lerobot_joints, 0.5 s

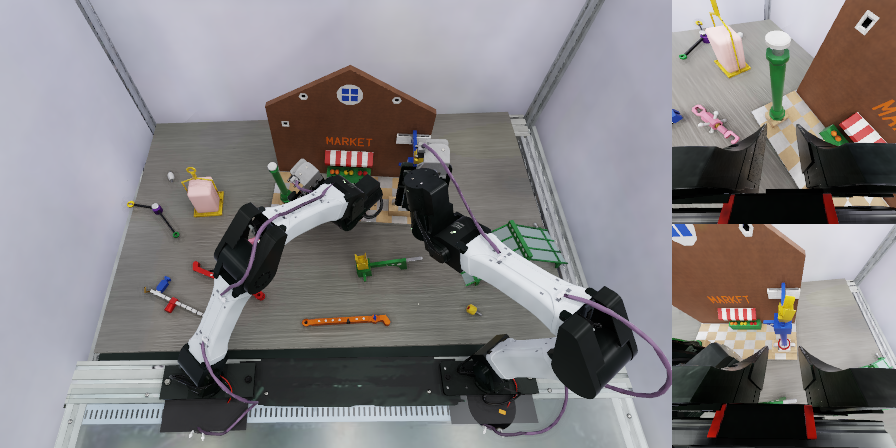R joints 36 74 53 -2 38 16, 369 -160 223, 95 -8 -31, -9 -100 -2, 46. L joints -45 130 103 -65 -75 -105, 424 108 108, 67 69 -27, 74 -63 21, 43. Camera -162 7 966, 50 1 -87, -1 -100 -2
{"right_j1.pos": 35.7, "right_j2.pos": 73.9, "right_j3.pos": 53.3, "right_j4.pos": -1.7, "right_j5.pos": 38.4, "right_j6.pos": 15.5, "right_grip.pos": 54, "left_j1.pos": -45.2, "left_j2.pos": 130.2, "left_j3.pos": 103.2, "left_j4.pos": -64.6, "left_j5.pos": -75.1, "left_j6.pos": -104.6, "left_grip.pos": 50}

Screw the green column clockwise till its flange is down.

{"right_j1.pos": 35.7, "right_j2.pos": 73.9, "right_j3.pos": 53.3, "right_j4.pos": -1.7, "right_j5.pos": 38.4, "right_j6.pos": 15.5, "right_grip.pos": 54, "left_j1.pos": -43.9, "left_j2.pos": 128.9, "left_j3.pos": 100.8, "left_j4.pos": -64.5, "left_j5.pos": -77.4, "left_j6.pos": -101.5, "left_grip.pos": 50}
